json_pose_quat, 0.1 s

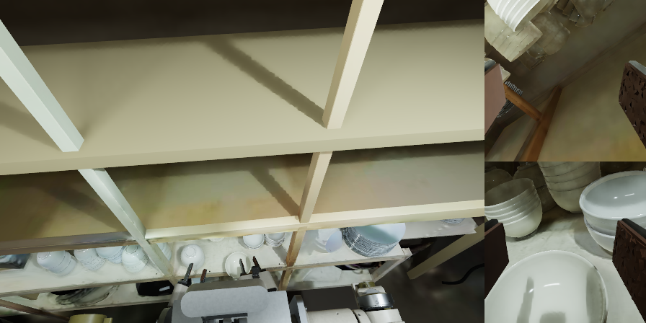R 332 -58 127, 92 24 -31, 17 -95 -25, 60. L 305 170 156, 96 -27 0, 20 71 67, 67. Camera -61 -37 1289, 66 -3 -75, -7 -100 -3
{"right": {"position": [0.332, -0.058, 0.127], "rotation": [0.153, -0.809, 0.004, -0.567], "gripper": 0.060}, "left": {"position": [0.305, 0.170, 0.156], "rotation": [0.687, 0.341, 0.621, 0.163], "gripper": 0.067}}

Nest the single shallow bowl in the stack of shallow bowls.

{"right": {"position": [0.326, -0.059, 0.124], "rotation": [0.161, -0.807, 0.014, -0.567]}, "left": {"gripper": 0.066}}
